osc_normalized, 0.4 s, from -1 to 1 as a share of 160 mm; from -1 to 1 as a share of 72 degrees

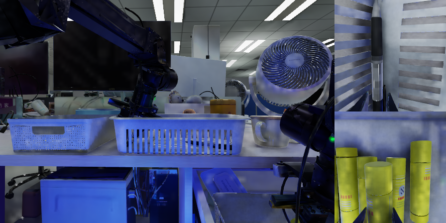R 268 -248 -111, 29 0 -96, -3 -100 0, 23. L 478 91 23, 27 34 -90, -7 -93 -36, 19. Camera -31 -9 103, 100 1 -2, 1 -100 0

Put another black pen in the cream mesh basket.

[-0.003, 0.003, -0.007, 0.003, -0.003, 0.001, 0.23, 0.004, 0.011, 0.004, 0.008, -0.003, 0.005, 0.55]
